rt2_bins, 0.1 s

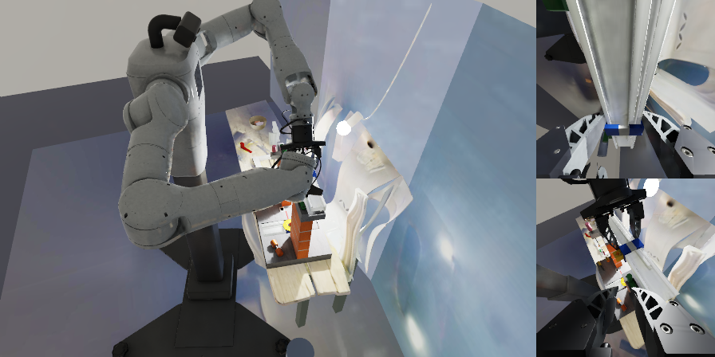R 349 -192 344, 10 62 -78, 95 -29 -11, 23. L 390 -54 295, 9 -49 -87, 98 18 0, 48. Camera 272 -894 1058, -1 73 -69, 100 1 0

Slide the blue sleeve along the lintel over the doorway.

0 129 127 127 113 124 133 184 128 128 128 128 128 128 240
